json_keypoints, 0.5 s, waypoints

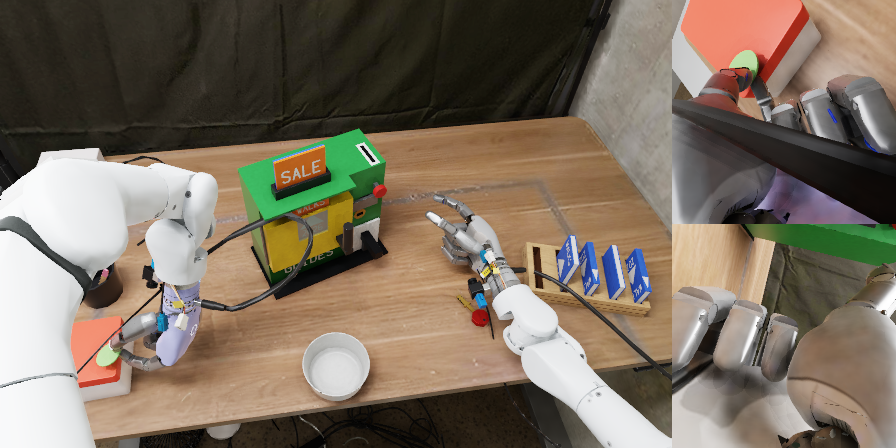R 641 -208 116, 53 85 7, -75 42 52, 95, tips -76 -106 229, -77 -221 229, -30 -142 132, -9 -145 129, 10 -152 121. L 456 384 101, 23 90 -36, -10 -35 -93, 0, tips -48 168 209, -49 176 211, -24 157 120, -4 160 116, 15 165 107. Camera 35 94 876, 62 -11 -77, -18 -98 0
{"right": {"points": [578.3, -309.9, 107.4, 684.4, -232.3, 86.6, 598.5, -184.2, 146.0], "thumb": [-76.0, -106.4, 229.3], "index": [-77.1, -220.7, 228.9], "middle": [-30.1, -142.0, 132.1], "ring": [-9.4, -144.7, 128.6], "little": [9.5, -152.0, 120.9]}, "left": {"points": [428.7, 276.0, 144.0, 455.4, 380.9, 91.3, 457.4, 387.9, 109.9], "thumb": [-47.8, 167.6, 208.9], "index": [-48.6, 176.0, 210.9], "middle": [-24.5, 157.5, 119.7], "ring": [-3.6, 159.5, 115.9], "little": [15.3, 165.5, 107.4]}}

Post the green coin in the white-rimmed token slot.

{"left": {"points": [457.8, 178.9, 277.0, 493.3, 261.3, 196.7, 493.2, 273.9, 212.1], "thumb": [-48.0, 167.3, 209.1], "index": [-48.6, 176.1, 211.0]}}
